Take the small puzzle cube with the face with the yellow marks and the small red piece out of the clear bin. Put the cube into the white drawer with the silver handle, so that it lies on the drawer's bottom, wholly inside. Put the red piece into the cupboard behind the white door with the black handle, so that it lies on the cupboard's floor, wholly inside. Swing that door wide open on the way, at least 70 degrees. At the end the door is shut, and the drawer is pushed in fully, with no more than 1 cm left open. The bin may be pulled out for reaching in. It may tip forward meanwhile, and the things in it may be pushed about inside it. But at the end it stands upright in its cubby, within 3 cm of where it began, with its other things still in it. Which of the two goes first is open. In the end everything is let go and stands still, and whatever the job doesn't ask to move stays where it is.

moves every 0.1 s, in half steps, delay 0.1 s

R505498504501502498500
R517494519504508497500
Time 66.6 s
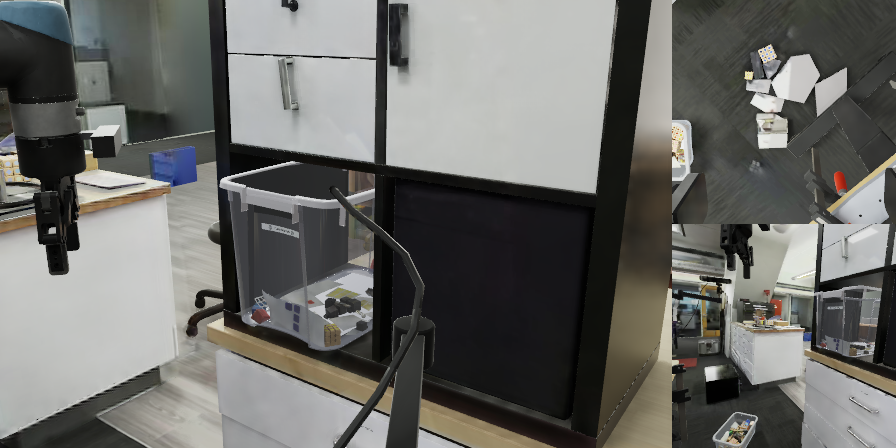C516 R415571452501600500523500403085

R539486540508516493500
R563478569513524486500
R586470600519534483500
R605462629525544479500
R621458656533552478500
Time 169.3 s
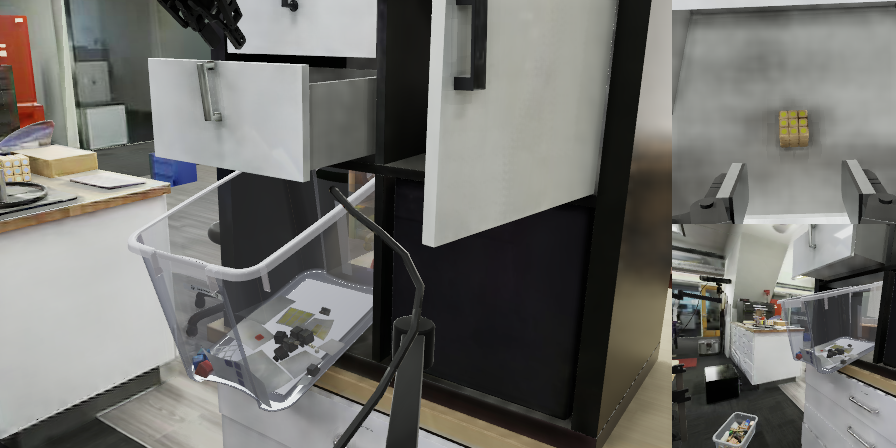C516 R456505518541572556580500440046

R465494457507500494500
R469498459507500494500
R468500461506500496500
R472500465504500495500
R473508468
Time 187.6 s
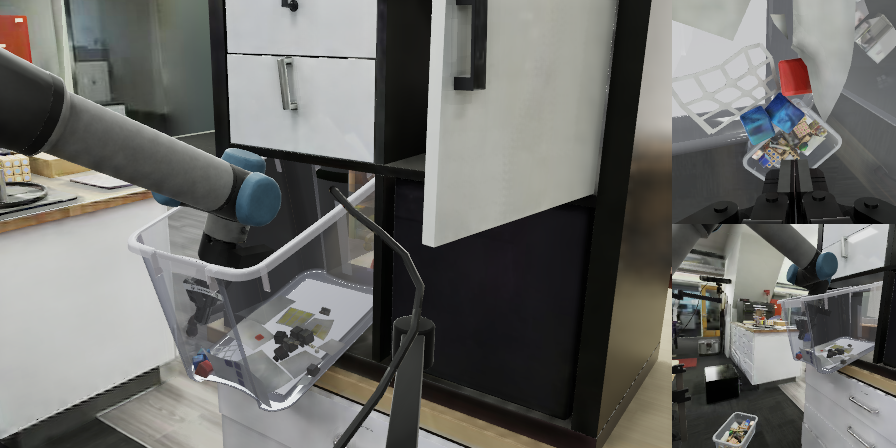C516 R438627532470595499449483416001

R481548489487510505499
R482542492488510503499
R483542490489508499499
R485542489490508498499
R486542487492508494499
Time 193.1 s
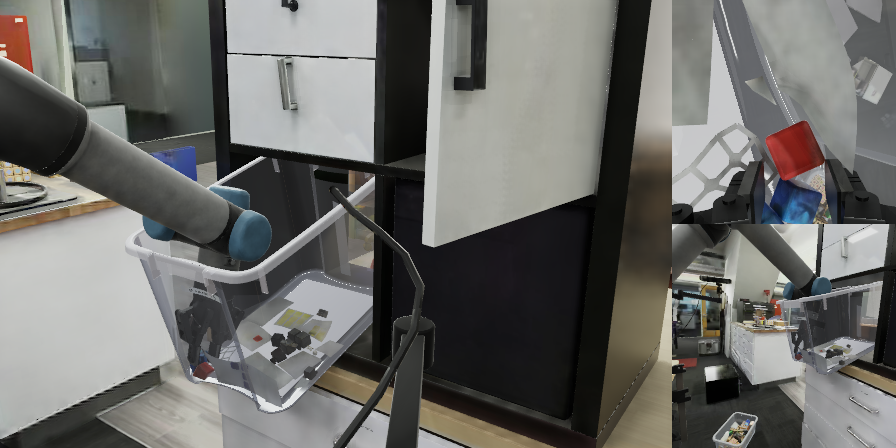C516 R438644528483597482429475434031

R514500502
R514500502
R514500502
R514500502
R515500501
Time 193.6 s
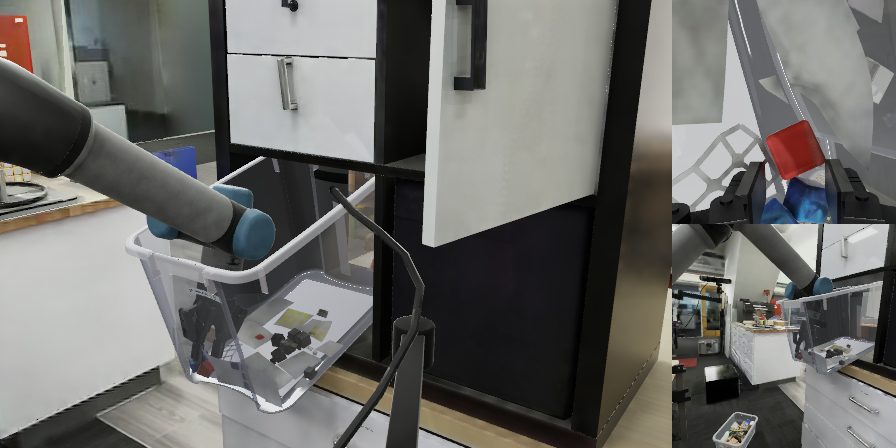C516 R440644529483597482429475434031

R513500500496500498500
R513500500
R513500500
R512500499
R510500498
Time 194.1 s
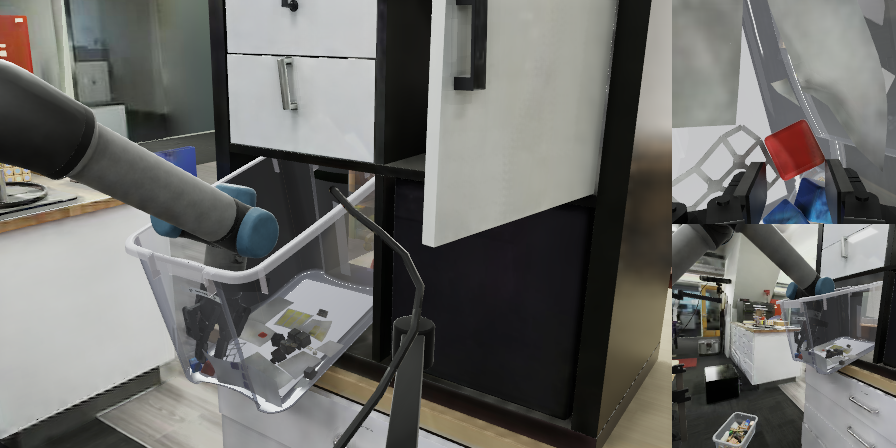C516 R441643530483597481429475434031

R509500500
R509500500
R509500500498502499500
R509500500
R509500500
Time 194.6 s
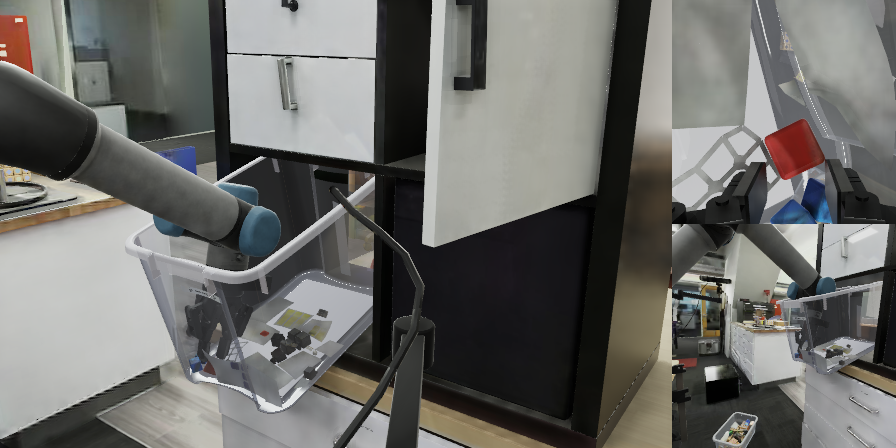C516 R442643530484597481429475435031

R509500500497502496500
R511500501
R509500500
R505500498
hold
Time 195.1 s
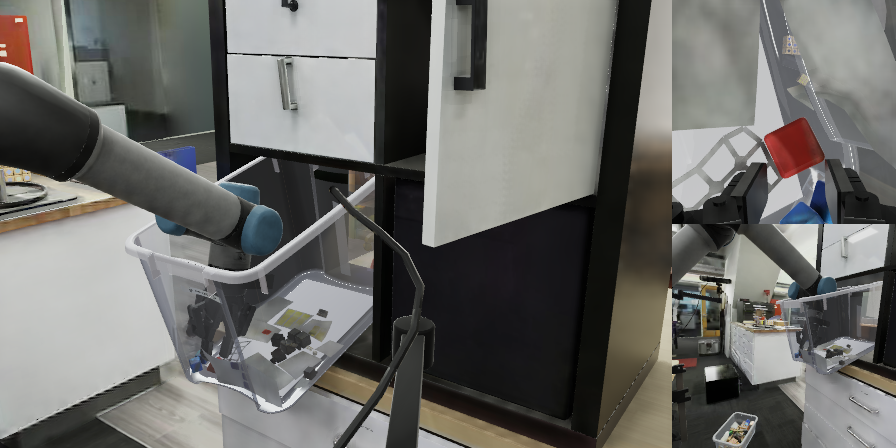C516 R444643531485597480428475435031

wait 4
R497502496501492503500
R494502495504486506500
R492502494506480507500
R492502494506480507500
R496500494504478506500
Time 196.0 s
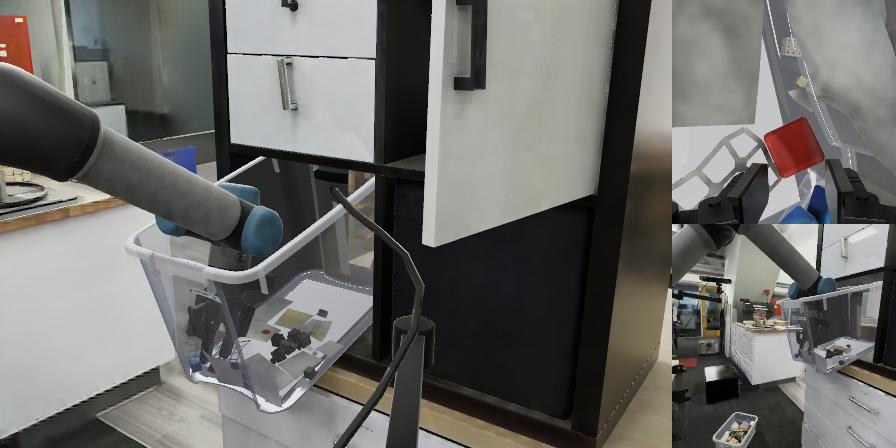C516 R443644530484597479431474432031

R501498494505476504500
R503496495503474504500
R505496494503472504500
R505494494504476502500
R505494494504476502500
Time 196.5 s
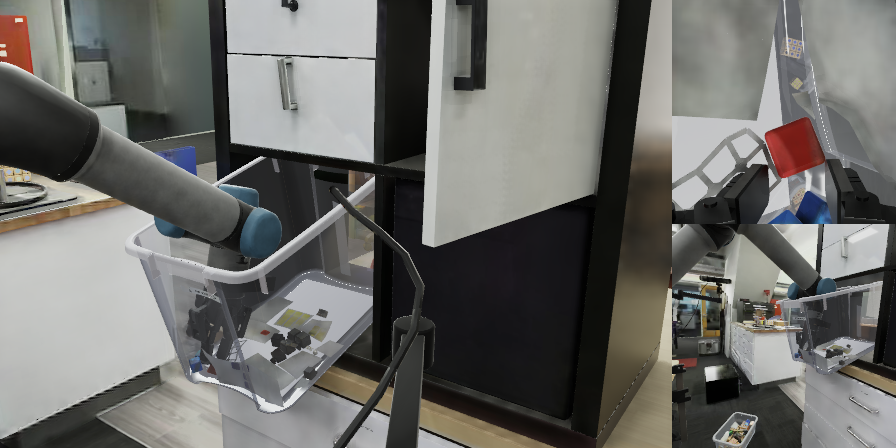C516 R443644529484597479441474424031

R505494494504476502500
R505494494503474504500
R505494494503474504500
R505494494503476504500
R506496496504482502500
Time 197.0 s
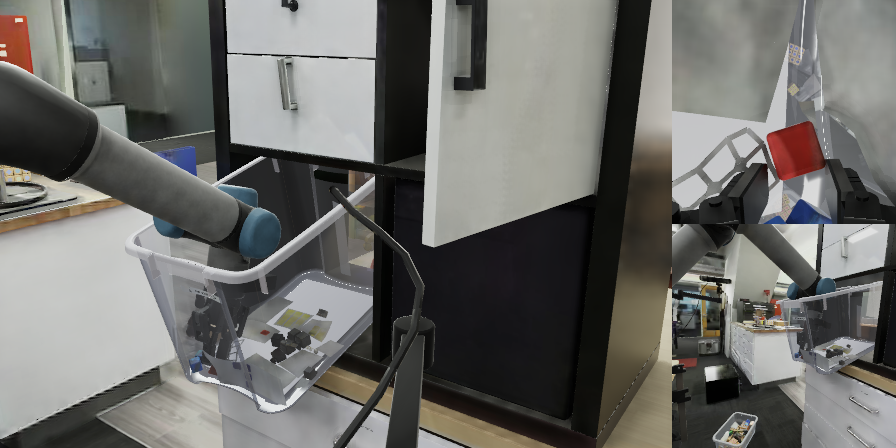C516 R444644528486597478452474416031

R505498498502488501500
R504500500502494501500
R504498500
R504498500
R504498500
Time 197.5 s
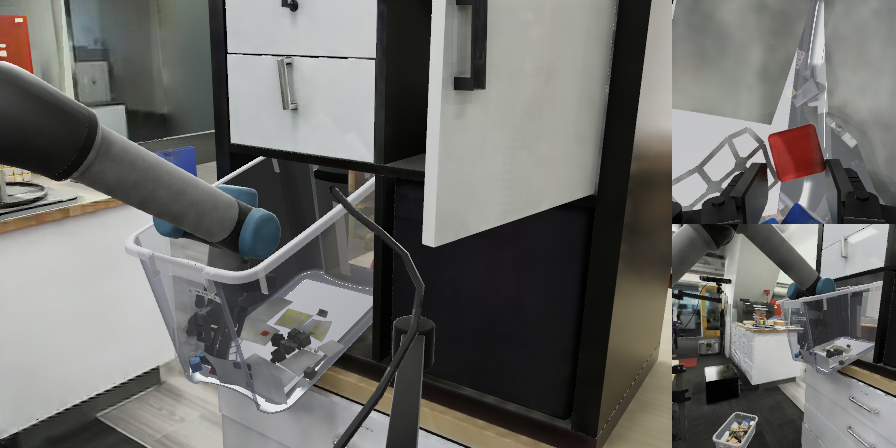C516 R444644528486597478457474413031

R504498500
R504498500
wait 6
R499494502501494498500
R499488502503490499500
R502488501503486499500
R503490499503486499500
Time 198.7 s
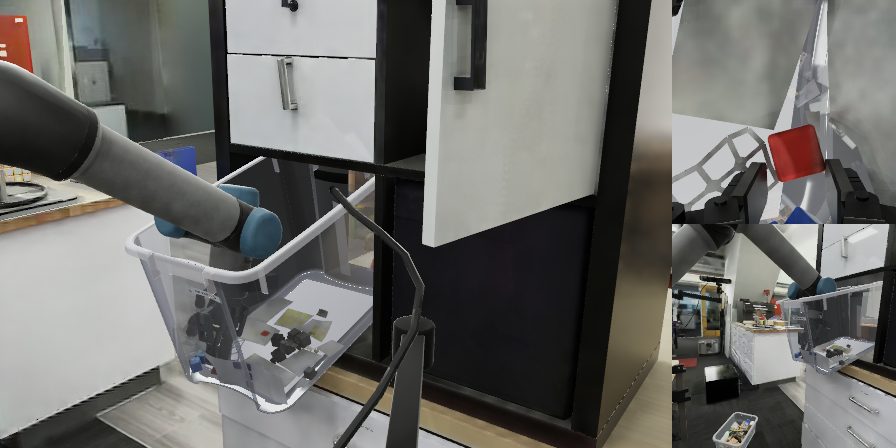C516 R445643528487597478459475412031

R504494497503486499500
R502496496501486498500
R502498496501486498500
R504498495501486498500
R503500495503486499500
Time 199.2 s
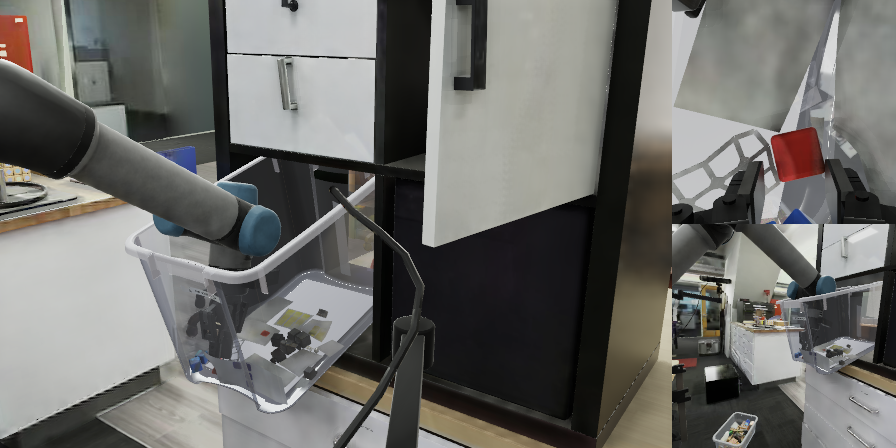C516 R446642528489597479465476409031

R500502496501490498500
R498504495500492500500
R498506495
R497506496
R495508496
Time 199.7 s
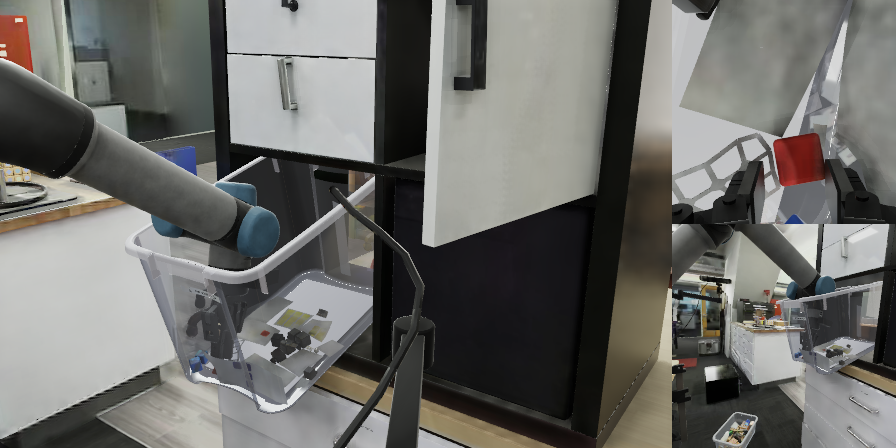C516 R447643528490597479469477408031

R495508496
R495508496
R495508496
R495508496
R495506496
R495506496
R495506496
R495506496
R496502498
R497496501
R498494499
R499496497
R498496495
R499498493
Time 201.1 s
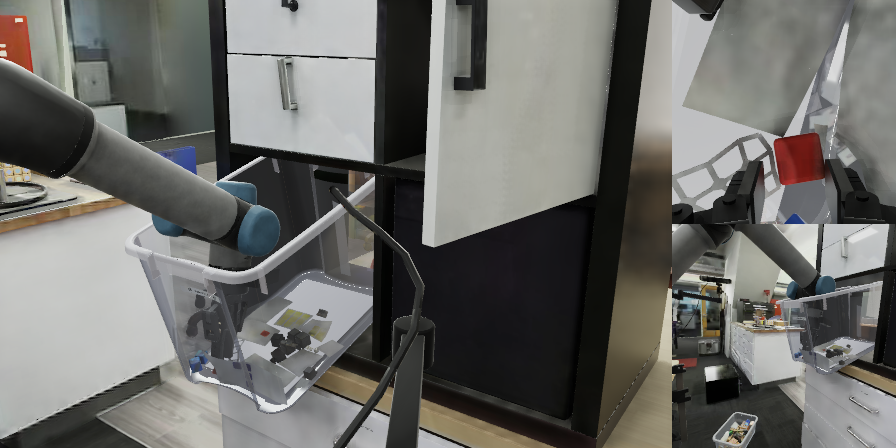C516 R447642528490597479470477407031

R499498493
R498498495
R498498495
R498502495
R498504495
R498506495
R497506496
R499506497
R499508497
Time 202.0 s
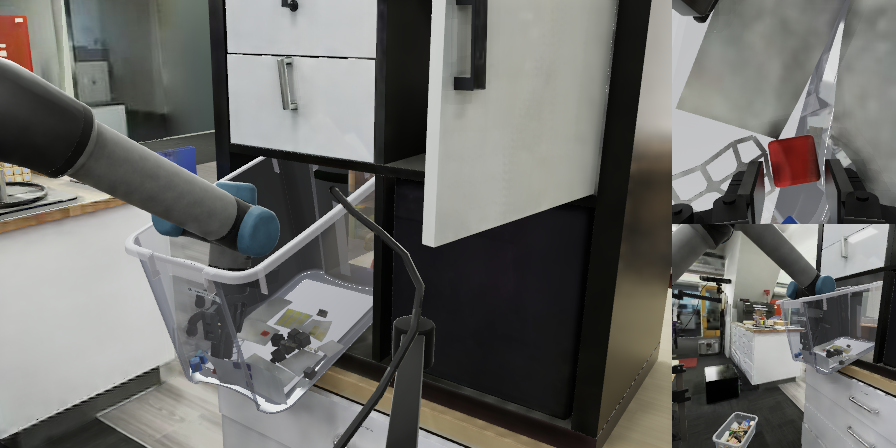C516 R447642527490597479470477408031

R499508497
R499508497
R498508499
R498506499
R498506499
R498504499
R498504499
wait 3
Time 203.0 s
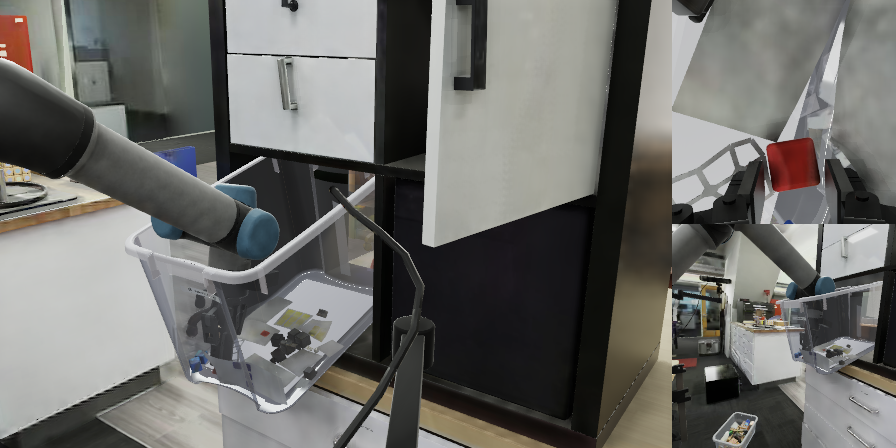C516 R447643527490597479470477408031

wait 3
R500500500500500500469
R500500500500500500469
R500500500500500500469
hold
R500500500500500500476
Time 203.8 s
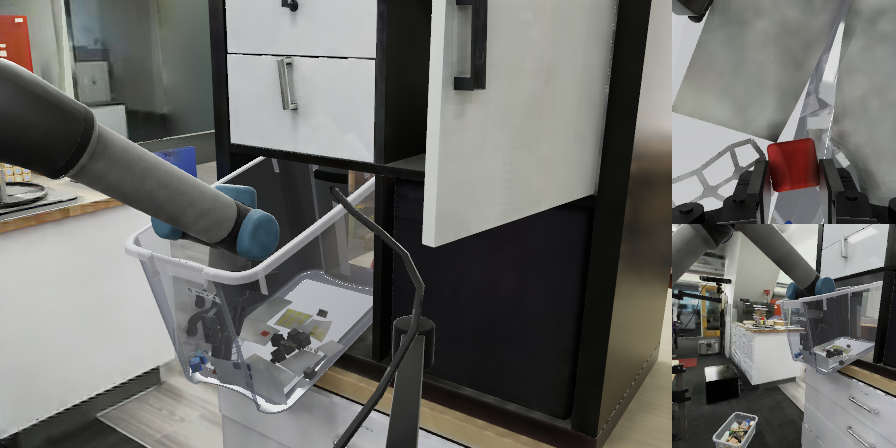C516 R447643527490597479470477408024

R500500500500500500476
R500500500500500500476
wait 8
R501488503502502496490
R504476506501502494490
R505456509505504494490
R507438512510502493490
R509416513516502494490
R510400516524500496490
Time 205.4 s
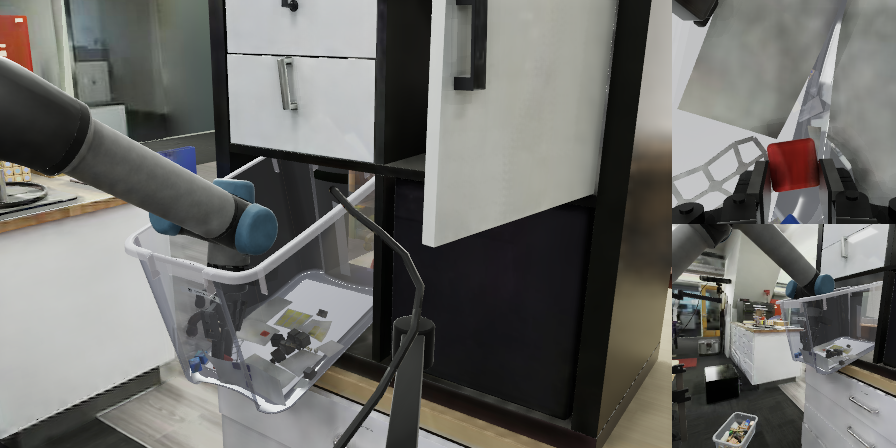C516 R447640527492598480468479408024

R510416511520500496490
R509438509516500499490
R506460505510500498490
R505476503505500498490
R504484502
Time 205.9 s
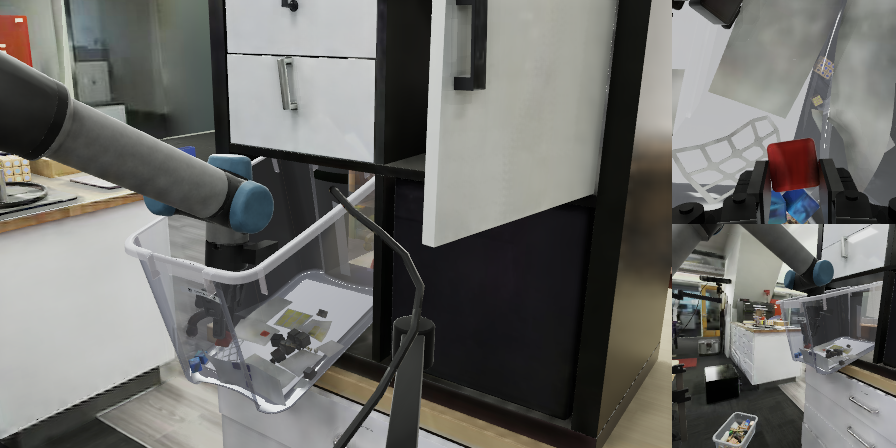C516 R448630529493599488468487406024

R504488502
R502492501
R502494501
hold
hold
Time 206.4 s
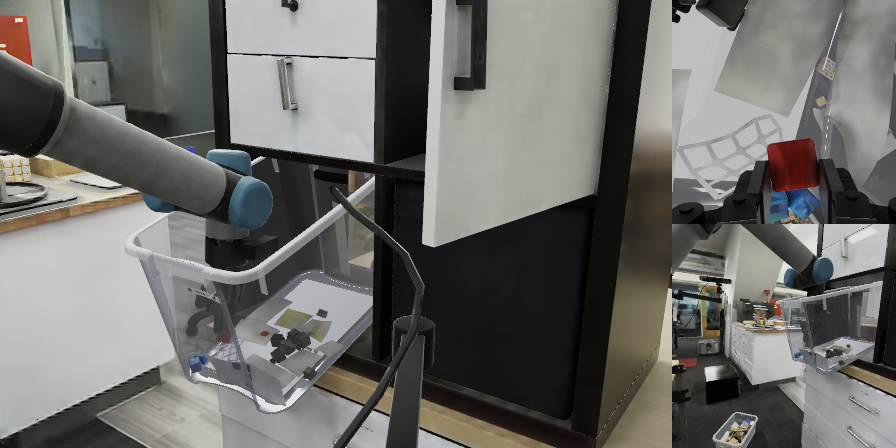C516 R448628529494599489468488406024

hold
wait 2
R494456489508504497490
R490410478514510493490
R487366467522514490490
R483338461526518488490
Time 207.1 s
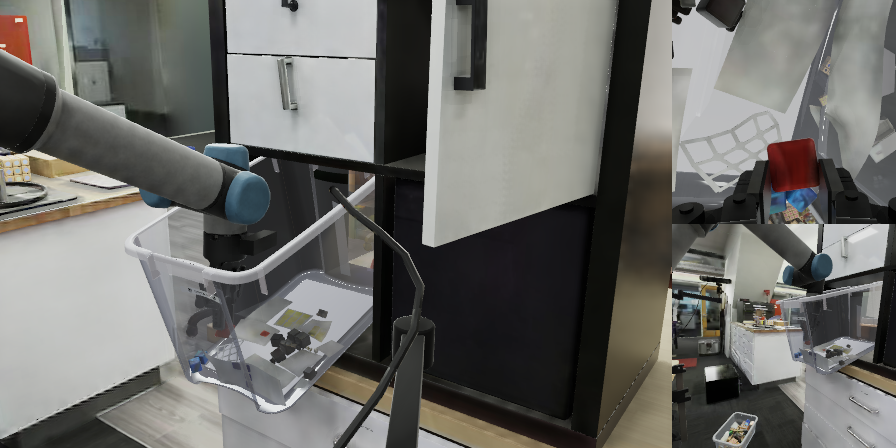C516 R448624528495600492466491406024

R491324454527514484490
R495362463521510488490
R506360459522508486490
R531364453518498484490
R553356443517490482490
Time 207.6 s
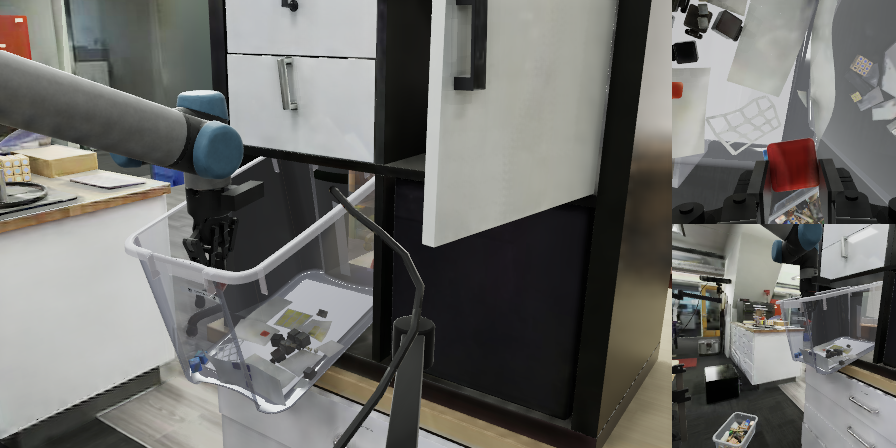C516 R447601522502600505460505408024

R583358435515480478490
R604362429512472475490
R585396445508476479490
R595398443508472479490
R602398442507470477490
